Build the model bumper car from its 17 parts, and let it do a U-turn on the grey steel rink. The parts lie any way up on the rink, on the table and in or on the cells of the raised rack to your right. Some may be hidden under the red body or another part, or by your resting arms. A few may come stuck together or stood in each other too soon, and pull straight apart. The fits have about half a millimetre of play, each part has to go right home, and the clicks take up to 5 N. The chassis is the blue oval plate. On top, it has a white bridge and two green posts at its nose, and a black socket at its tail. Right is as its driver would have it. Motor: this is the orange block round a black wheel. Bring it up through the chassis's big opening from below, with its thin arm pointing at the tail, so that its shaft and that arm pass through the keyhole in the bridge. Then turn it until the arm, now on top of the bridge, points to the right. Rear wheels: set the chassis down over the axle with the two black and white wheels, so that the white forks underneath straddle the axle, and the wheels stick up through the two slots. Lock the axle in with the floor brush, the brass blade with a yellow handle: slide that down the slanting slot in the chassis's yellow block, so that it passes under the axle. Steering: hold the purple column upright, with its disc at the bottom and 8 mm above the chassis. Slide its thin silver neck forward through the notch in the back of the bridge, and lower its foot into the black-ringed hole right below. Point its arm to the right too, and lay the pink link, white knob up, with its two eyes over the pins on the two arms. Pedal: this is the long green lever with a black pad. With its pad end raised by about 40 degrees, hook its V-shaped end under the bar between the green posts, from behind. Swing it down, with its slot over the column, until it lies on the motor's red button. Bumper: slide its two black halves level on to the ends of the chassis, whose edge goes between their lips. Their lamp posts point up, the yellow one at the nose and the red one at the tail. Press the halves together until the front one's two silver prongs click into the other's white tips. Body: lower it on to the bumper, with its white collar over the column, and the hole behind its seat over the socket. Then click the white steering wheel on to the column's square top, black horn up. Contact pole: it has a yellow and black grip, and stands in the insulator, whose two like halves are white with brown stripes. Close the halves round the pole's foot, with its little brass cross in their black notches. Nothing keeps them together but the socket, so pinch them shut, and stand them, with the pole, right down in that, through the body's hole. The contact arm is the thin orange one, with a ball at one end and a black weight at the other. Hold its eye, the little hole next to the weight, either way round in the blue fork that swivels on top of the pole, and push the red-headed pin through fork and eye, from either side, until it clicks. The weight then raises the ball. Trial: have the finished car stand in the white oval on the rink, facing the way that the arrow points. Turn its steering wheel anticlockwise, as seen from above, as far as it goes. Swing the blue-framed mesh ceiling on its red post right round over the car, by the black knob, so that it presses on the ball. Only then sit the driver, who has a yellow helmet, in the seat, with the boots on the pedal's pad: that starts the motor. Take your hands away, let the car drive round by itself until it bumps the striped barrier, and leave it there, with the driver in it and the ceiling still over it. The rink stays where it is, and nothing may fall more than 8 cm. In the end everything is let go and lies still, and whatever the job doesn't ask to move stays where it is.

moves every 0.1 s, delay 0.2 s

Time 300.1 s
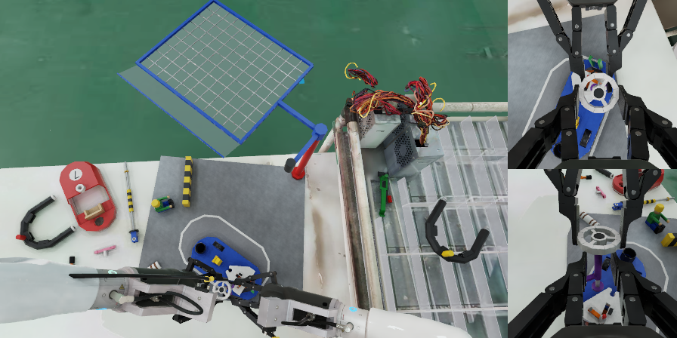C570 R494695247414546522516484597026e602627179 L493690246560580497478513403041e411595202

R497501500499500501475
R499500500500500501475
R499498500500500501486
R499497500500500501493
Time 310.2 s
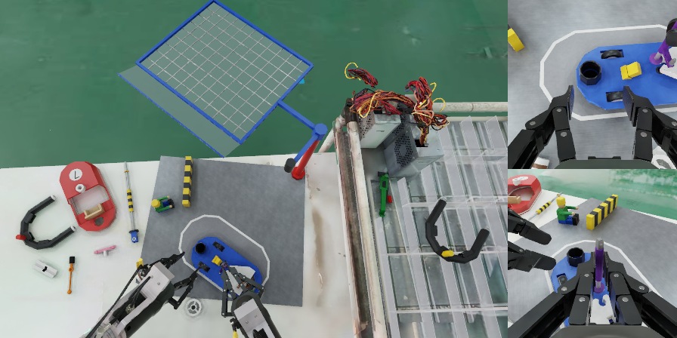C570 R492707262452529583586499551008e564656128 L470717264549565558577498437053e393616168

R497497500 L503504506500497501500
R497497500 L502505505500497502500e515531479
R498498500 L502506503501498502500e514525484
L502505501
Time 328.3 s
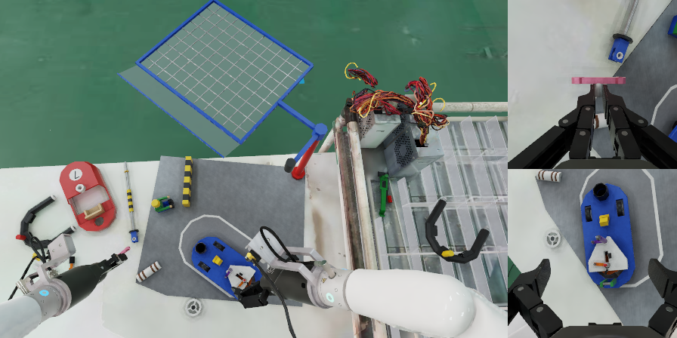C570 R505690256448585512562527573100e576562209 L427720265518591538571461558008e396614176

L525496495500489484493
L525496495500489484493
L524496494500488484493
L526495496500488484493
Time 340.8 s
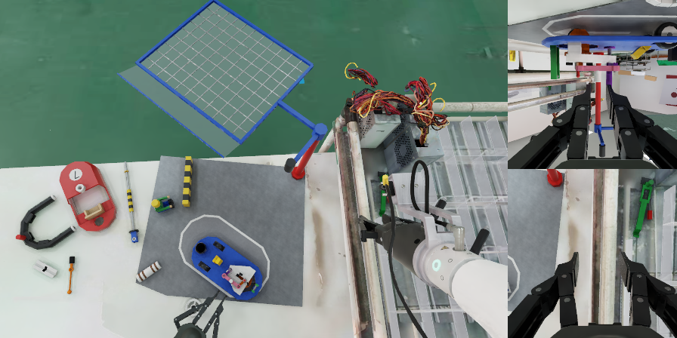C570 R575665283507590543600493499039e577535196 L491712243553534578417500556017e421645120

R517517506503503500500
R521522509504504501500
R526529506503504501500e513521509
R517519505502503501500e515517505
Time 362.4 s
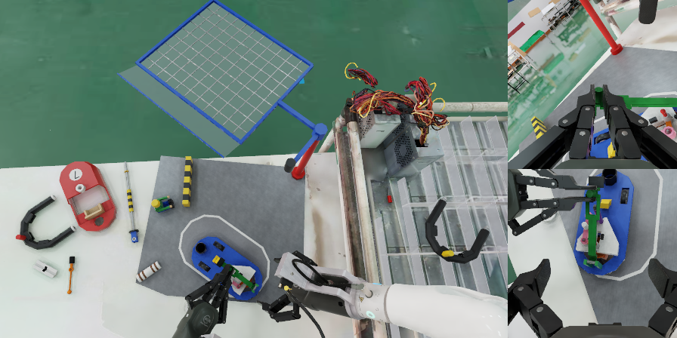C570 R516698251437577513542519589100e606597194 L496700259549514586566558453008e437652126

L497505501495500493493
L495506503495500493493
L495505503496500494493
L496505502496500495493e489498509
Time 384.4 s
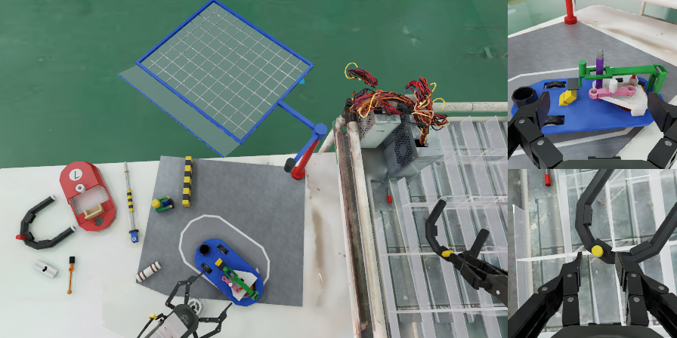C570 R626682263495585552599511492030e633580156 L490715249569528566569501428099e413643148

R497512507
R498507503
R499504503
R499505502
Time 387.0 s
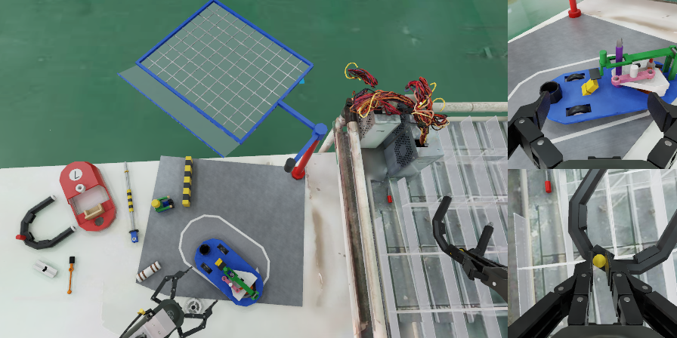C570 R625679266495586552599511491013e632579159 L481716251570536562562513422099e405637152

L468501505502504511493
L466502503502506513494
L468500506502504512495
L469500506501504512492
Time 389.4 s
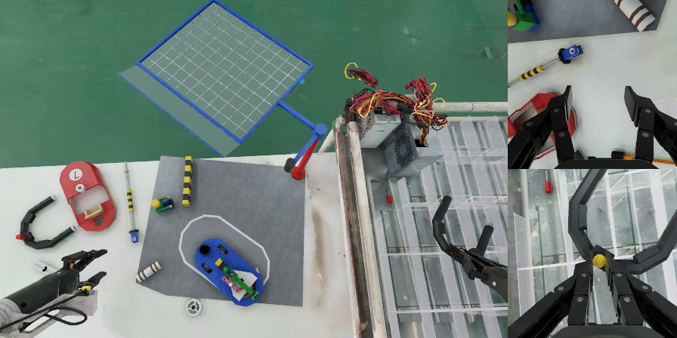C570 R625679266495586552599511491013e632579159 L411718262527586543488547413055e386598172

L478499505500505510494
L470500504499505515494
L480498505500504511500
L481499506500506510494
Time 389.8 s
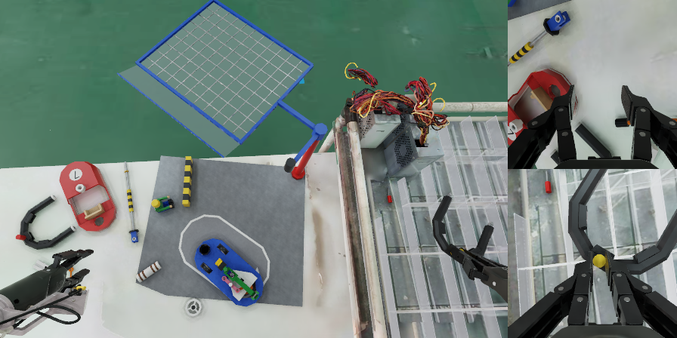C570 R625679266495586552599511491013e632579159 L399718264514590541473543414048e387596174

L471501505499507514495
L464500507499507518492
L466499507499508518494
L469499507500509517500
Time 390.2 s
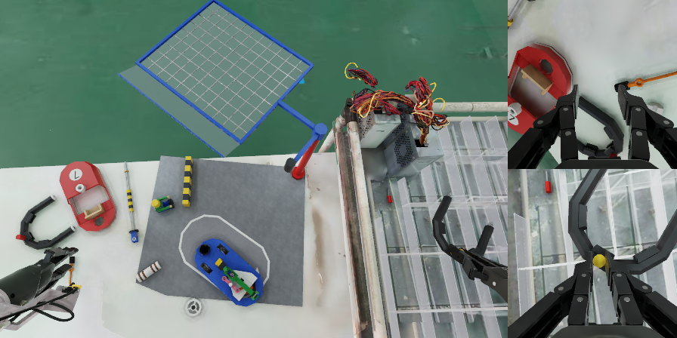C570 R625679266495586552599511491013e632579159 L387718266499592540459536416041e388593178

L468499507500509517500
L468500506499509517500
L470499508500509517500
L470500507500509517500
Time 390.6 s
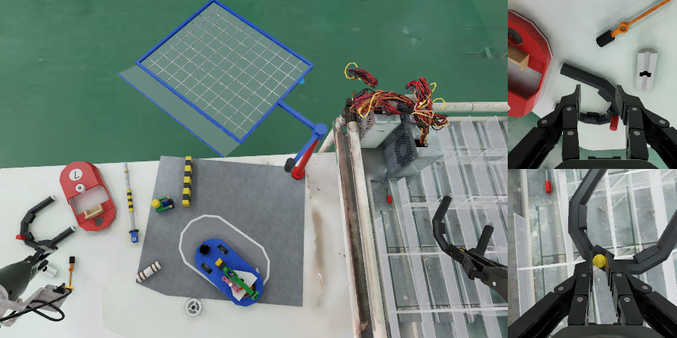C570 R625679266495586552599511491013e632579159 L373717269481590540441523422038e390592182

L473501506500509516500
L485501503500506510500
L489501502501506508500
L487501503501505509500
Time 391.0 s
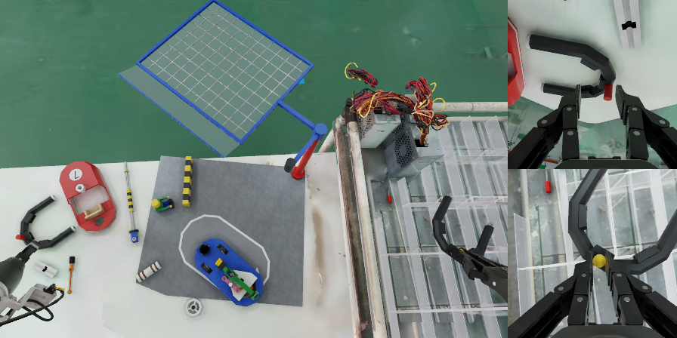C570 R625679266495586552599511491013e632579159 L362717271467584544430510429038e392594184

L486503501500505509500
L490502502501504507500e500511495
L492503502501503504500e500510496
L494505502
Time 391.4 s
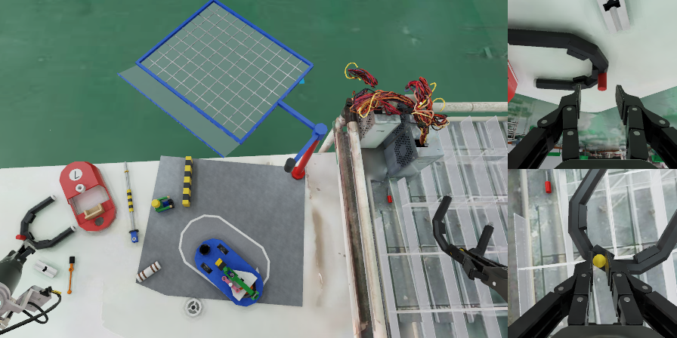C570 R625679266495586552599511491013e632579159 L357717273461579548425503434038e393597184

L494504503500501501500
L498506503
L498507502500501501500
L498505502
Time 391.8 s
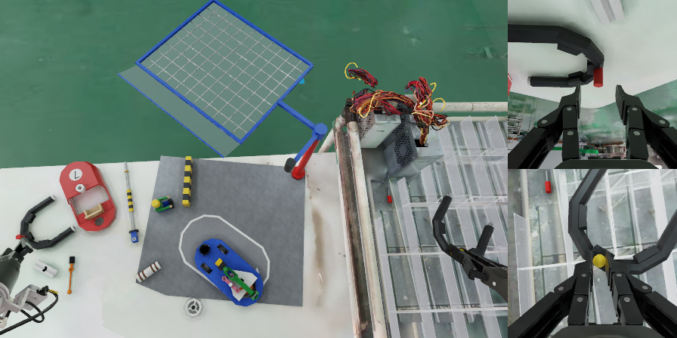C570 R625679266495586552599511491013e632579159 L354718274460578548424501435038e394600183

L500503501
hold
L501502499
L501502499
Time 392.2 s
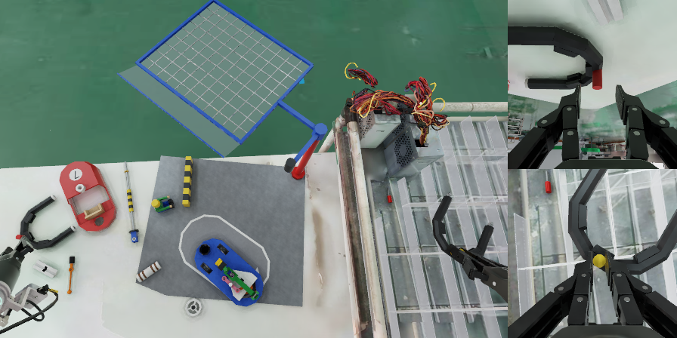C570 R625679266495586552599511491013e632579159 L353719275459577549424500435038e394601184

hold
hold
hold
L495506505500500501489
L490512511500500502489
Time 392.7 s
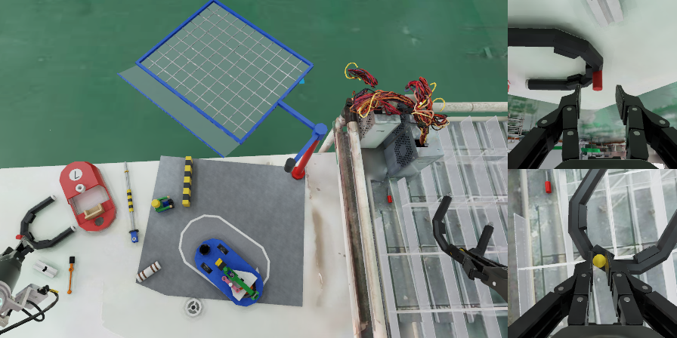C570 R625679266495586552599511491013e632579159 L353720274459577549424501436038e396602185

L492515511500500502492
L496516511
L497511507
L499506504
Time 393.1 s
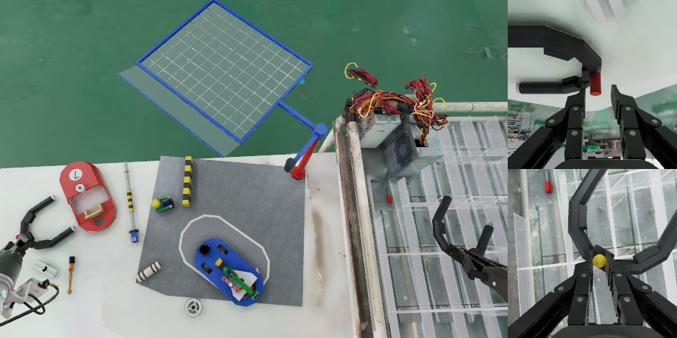C570 R625679266495586552599511491013e632579159 L349725279457576549423498436027e400606188

L500504502
L499504501
L500502501500500499473
L500501501500499499473
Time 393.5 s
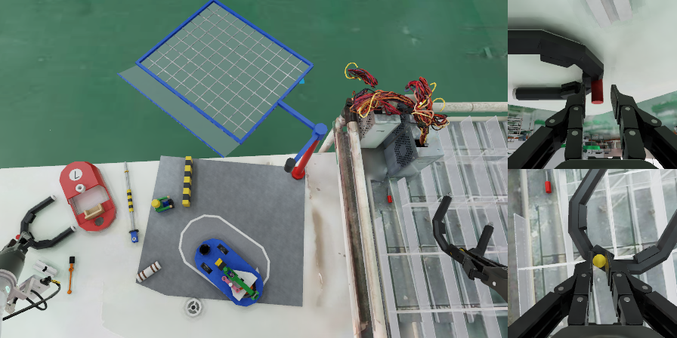C570 R625679266495586552599511491013e632579159 L349727280457576549423498436027e404609190

L500500500500499500484
L501500500500500500488
L500500500499501500488
L500500500500500500488
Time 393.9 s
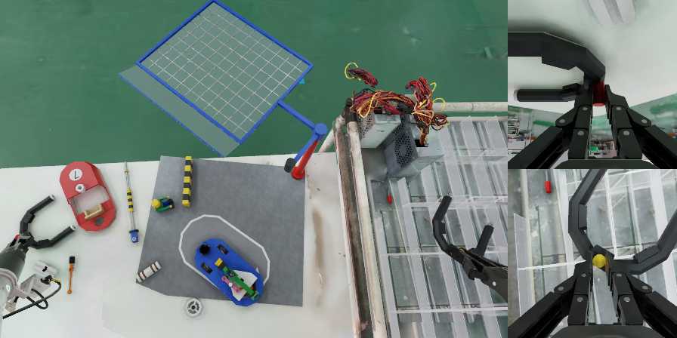C570 R625679266495586552599511491013e632579159 L349727280457576549424499435013e404610190

L500495499
L501490500
L497477501
L495470501
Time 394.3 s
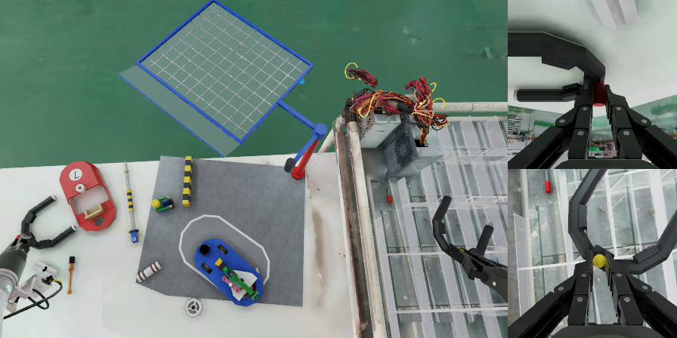C570 R625679266495586552599511491013e632579159 L350726280458577549424499435013e403607190

L495479501
L495492499
L498499498
L498499499
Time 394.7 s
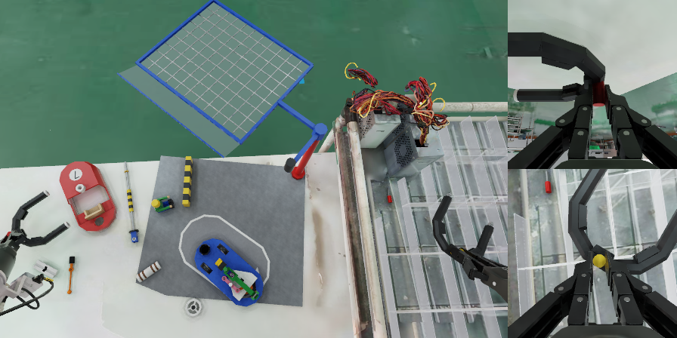C570 R625679266495586552599511491013e632579159 L349718281458576549424499435013e399601189

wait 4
R498477495501496501490 L508480500495504497490
R497455490501492501490 L517462500490509494490
R493451491502492501490 L523460505494507492490
R488462490502492501490 L529473501496507493490
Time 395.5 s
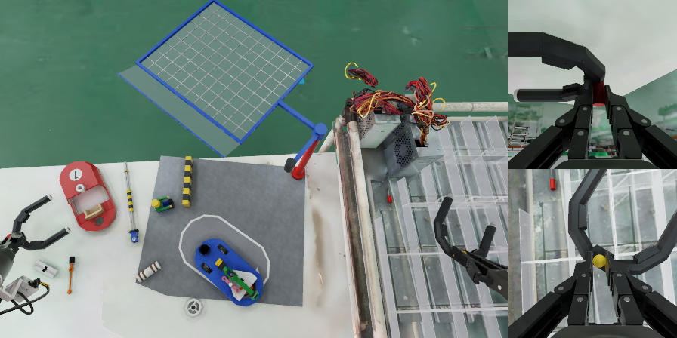C570 R624671264492585552599511497013e633578157 L351712280463581546419495442013e397596188

R486467488501491501490 L531481500496508494490
R491477492501495501490 L519487501497505496490
R486480492501494501490 L521489502498505496490
R480479487500490500490 L528490501498509496490
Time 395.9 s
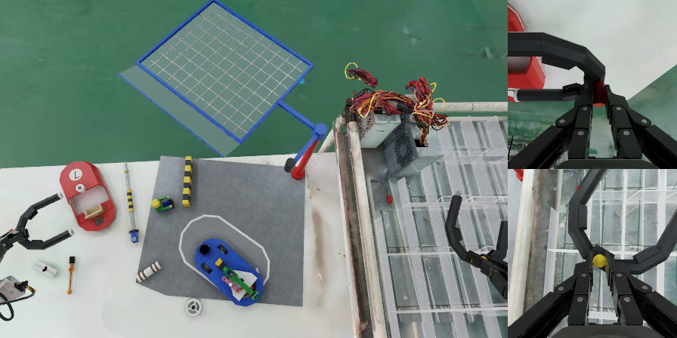C570 R620657261486584553599511508013e633575154 L362703280474586544413498451013e393586187

R475473487500488501490 L534487503498510495490
R484483493500492501490 L521492502499505496490
R480488493500492501490 L523493502499506496490
R473488488500489501490 L531493501498510496490
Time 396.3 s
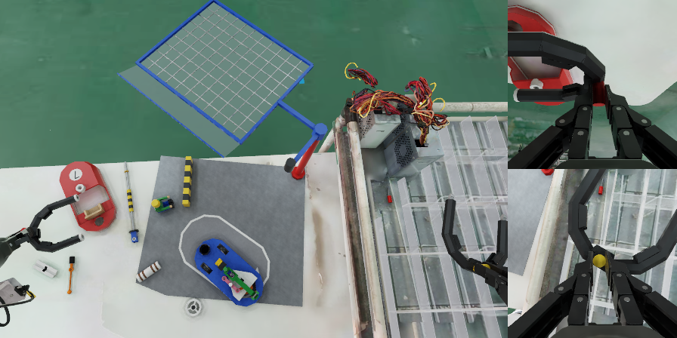C570 R613650256479584551597511521013e633573153 L372700280483589543408501462013e392583186

R467484487500487501490 L537490503499510496490
R467488488500487501490 L539491503500510496490
R466492488500486501490 L538494502500511496490
R467494487499487501490 L537494502500511496490
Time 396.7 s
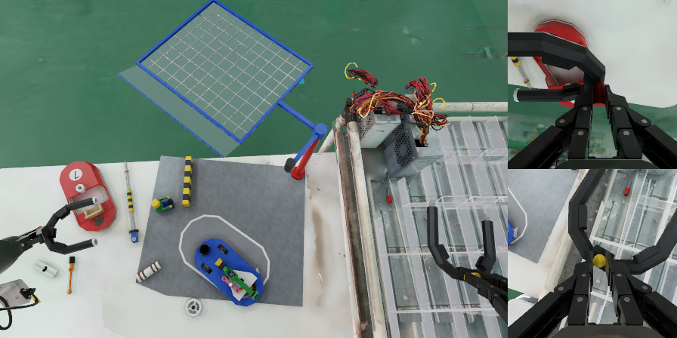C570 R602645251471584546592512537013e633572155 L385697280493590543403504476013e392582186

R467498488498487501490 L538495502500511496490
R466501488499487501490 L538496501500511496490
R466503488499487502490 L538497502500511496490
R465505488498486502490 L541499501501512497490
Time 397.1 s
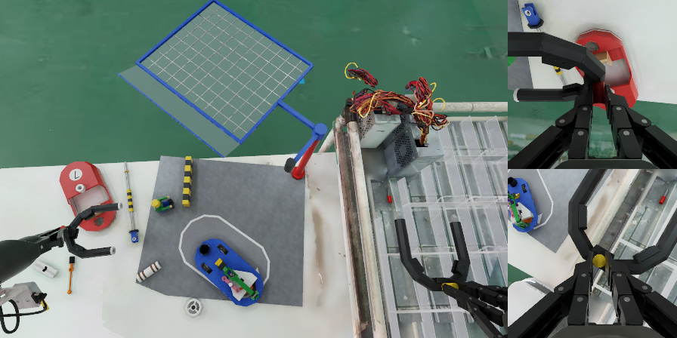C570 R589644247462584539584513553013e632570159 L399695281505590543401509493013e392582186

R465507489498487501490 L541500502502512497490
R465507489498487501490 L539500502502512497490
R466509490499486501490 L538500503502511497490
R465512490498486501490e492494516 L541501502502511497490
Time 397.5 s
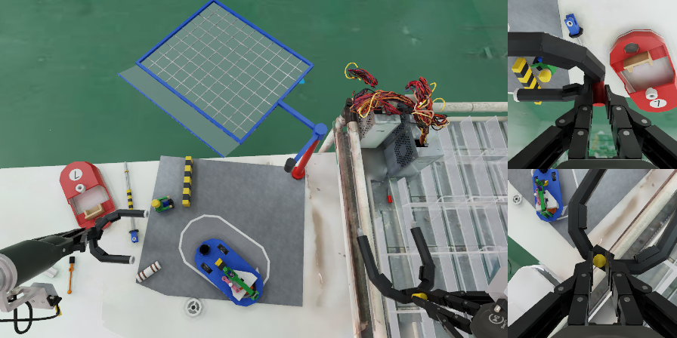C570 R576647243454584530572515568013e630570164 L414695280515589543401512510013e392584186

R464514490498487501490e491494518 L541502502502511497490
R478507495499493501490 L526501502502506498490
R479509495499492501490 L526502503503506498490
R474516493499489501490 L531504502504510499490
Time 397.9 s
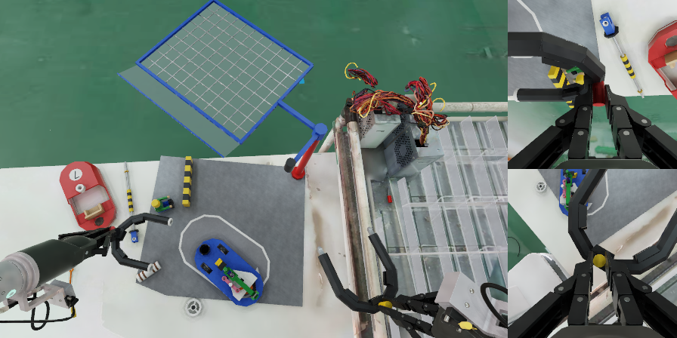C570 R564651240449584520560517578013e627569170 L428696280524588542404515524013e393586187

R467518491499488501490 L538505501503511498490
R468519492499488501490 L540506502504510498490
R468520493500488500490 L538507503505510498490
R469522493500489500490 L535509501505510499490
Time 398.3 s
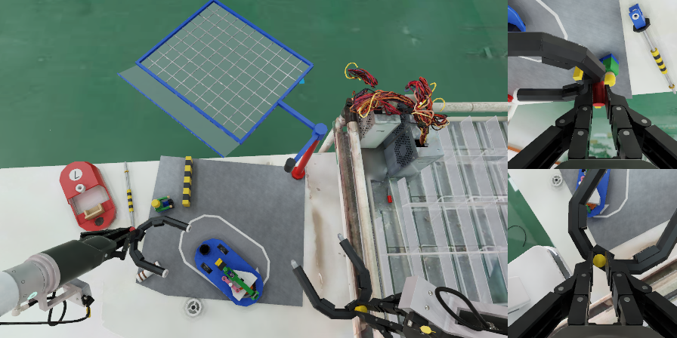C570 R554658237446584511546518587013e623571177 L441698281531585543408514537013e394590188

R479514495500492500490 L524505502503506498490
R480516496500493500490 L525508502504506499490
R476521497501491501490 L528513503506507500490
R473527494500489500490 L536517500507509500490
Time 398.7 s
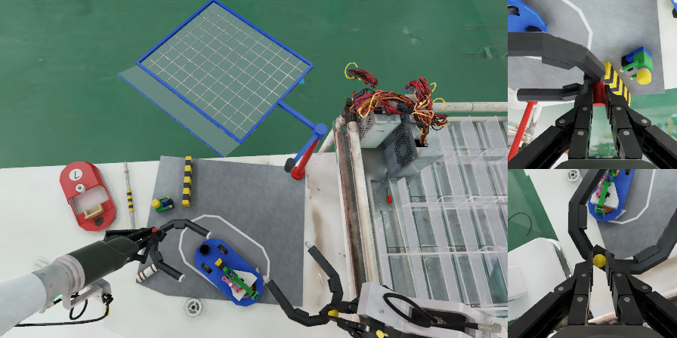C570 R545665236446584505535517592013e619574184 L450702281536582544413512548013e396595188

R481517497500494500490e488505514 L524511500505506500490
R482517498501494500490 L516515502505503501490
R481524498502493500490 L514523504507502503490
R477531496501492500490 L518531498507503503490e508525496
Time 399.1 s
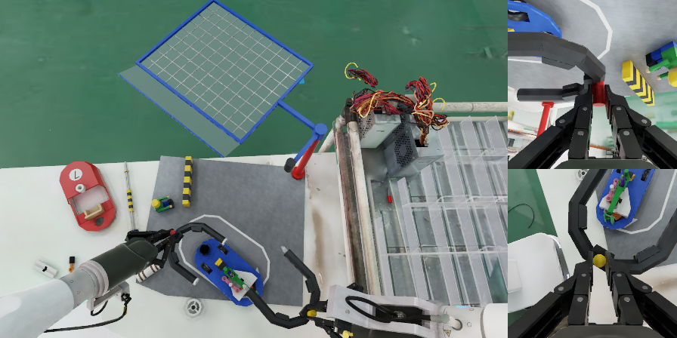C570 R537674235445584501525515596013e614577189 L460707282539579548417507556013e398601188

R485521496500495499490 L515519498505504502490e506519496
R487521498501496499490 L507505501503502501490
R485528500503494499490 L503497505
R483535498503493499490 L503498502
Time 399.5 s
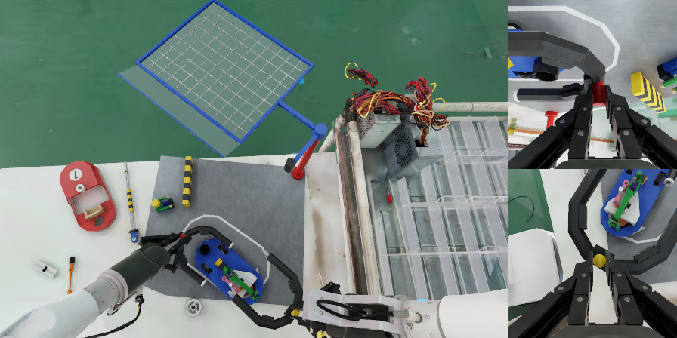C570 R530683235446584498517513598013e610582194 L464716281538577552419501559013e400607187

R489522499502496500490 L502499501
R492523500502498499490 L503498501
R491530503503497499490 L503498501
R490535500503496499490 L502498501
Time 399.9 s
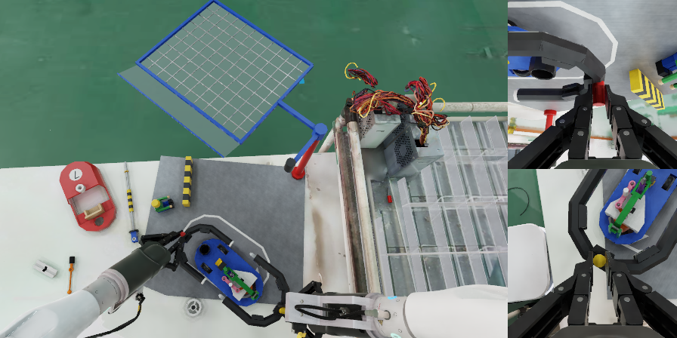C570 R525694236447585499511509599013e606588196 L464716281538577552419500559013e400607187

R493524500 L502498502
R496519501502499499490 L502498502
R497519502 L502498502
R498519500501499499490 L502498502
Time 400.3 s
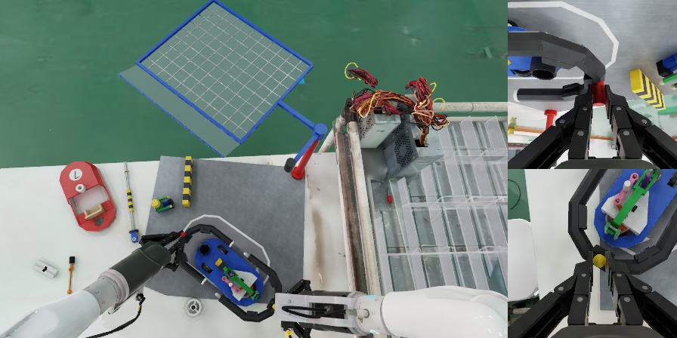C570 R523704237448586500508505600013e604593197 L464716281538577552419500559013e400607187

R498516500501500499490 L502498502
R498512501502500499490 L502498502
R498510499 L502498502
R498509499 L502498502
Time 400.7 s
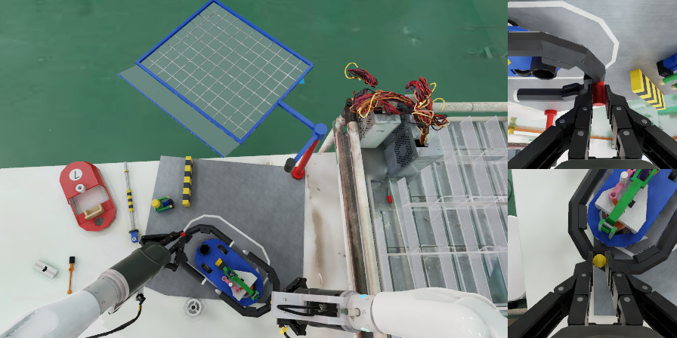C570 R522711238450586502508502600013e603596198 L464716281538577552419500559013e400607187

R499509500500499499490 L502498502
R498508500 L502498501
R498508500501500500490e499508498 L501499501
R499506498e501507497
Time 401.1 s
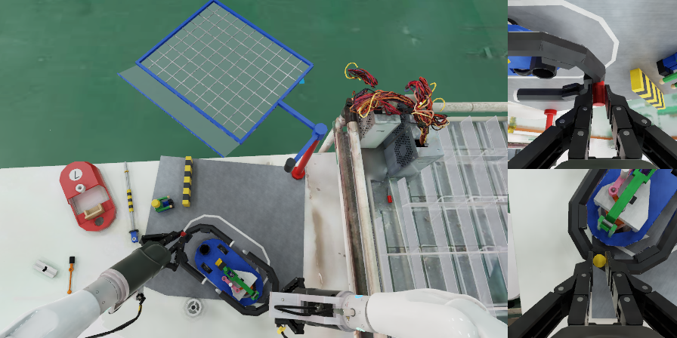C570 R522714238451587503507501600013e602597198 L464716281538577552419500559013e400607187

R499502498
hold
hold
hold
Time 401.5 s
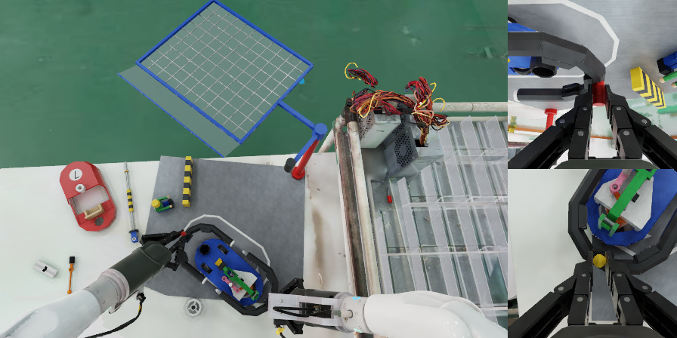C570 R522715238450587503508501600013e602599197 L464716281538576552419500559013e400607187

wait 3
R499506496500502500490 L502505500500501500490
R499512492500504500490 L504511500500503500490
R501515489500504500490 L506514499499504500490
R502514491501504500490 L505512499499503499490
R502509495501503500490 L505507500
R502508496 L503507499
